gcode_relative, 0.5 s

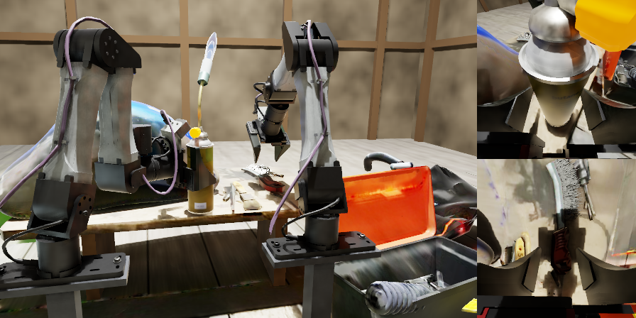R 479 -265 90, 62 4 -78, 6 -100 0, 64. L 298 -37 92, 51 -86 -3, -86 -51 -1, 87. Camera -601 72 336, 95 -22 -22, -22 -97 1

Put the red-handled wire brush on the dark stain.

T1 G91 G1 X10.4 Y-3.0 Z-35.0 A0.1 B-1.7 C0.0 S63.6
T2 G91 G1 X-40.1 Y42.1 Z-14.0 A8.5 B9.4 C-0.3 S87.0
